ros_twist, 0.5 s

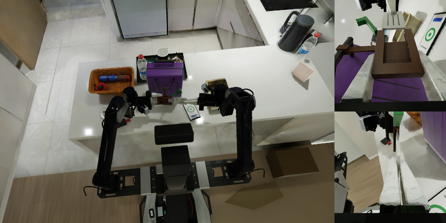R 379 -113 157, 20 97 -12, 89 -23 -39, 4. L 411 30 144, -6 -100 0, -41 2 -91, 58. Camera -141 27 1065, 46 -3 -89, -10 -100 -2

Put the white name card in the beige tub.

right_twist: {linear: {x: -0.001, y: -0.007, z: 0.001}, angular: {x: 0.00, y: 0.00, z: 0.00}}
right_gripper: {position: 0.000}
left_twist: {linear: {x: 0.000, y: 0.000, z: 0.000}, angular: {x: 0.00, y: 0.00, z: 0.00}}
left_gripper: {position: 0.017}
